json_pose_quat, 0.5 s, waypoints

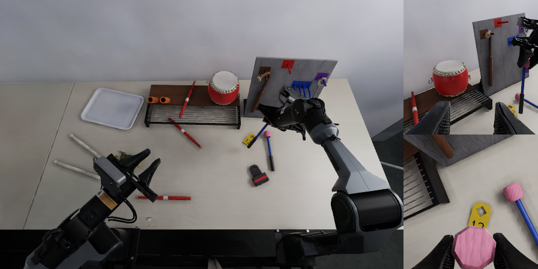R 395 -225 184, 38 14 -91, -37 -88 -29, 29. L 195 147 328, 78 -61 -10, -62 -78 -7, 31. Camera 0 0 850, 45 3 -89, 2 -100 -2
{"right": {"position": [0.395, -0.225, 0.184], "rotation": [0.113, -0.955, 0.213, -0.173], "gripper": 0.029}, "left": {"position": [0.195, 0.147, 0.328], "rotation": [0.195, 0.692, -0.267, 0.641], "gripper": 0.031}}

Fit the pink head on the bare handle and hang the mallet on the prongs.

{"right": {"position": [0.441, -0.354, 0.219], "rotation": [-0.030, -0.921, 0.121, -0.369], "gripper": 0.000}, "left": {"position": [0.186, 0.150, 0.326], "rotation": [0.213, 0.700, -0.258, 0.630]}}
